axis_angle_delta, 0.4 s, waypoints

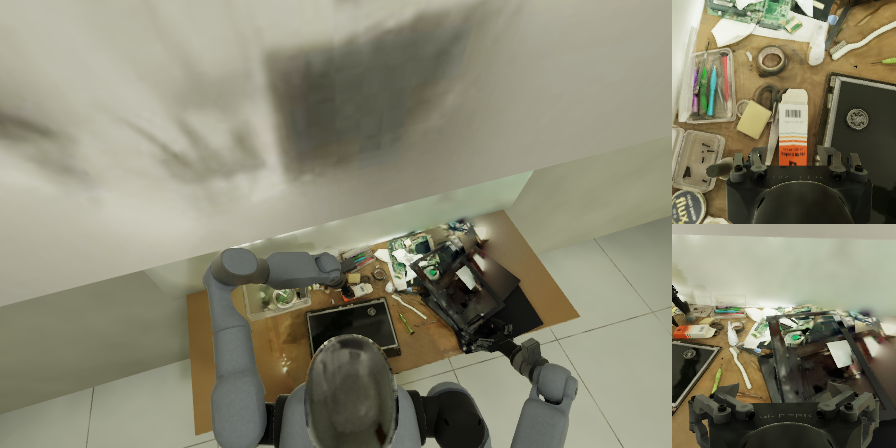R 310 -454 197, 76 32 -57, 39 -92 0, 102. L 511 -36 69, 18 -30 -94, -92 -38 -5, 62. Camera -92 13 1389, 57 0 -82, -3 -100 -2

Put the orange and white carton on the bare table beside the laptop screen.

left position: 0.7 -1.6 -4.5; rotation: 0.20 -0.54 -0.82 0.2; gripper: 6.2
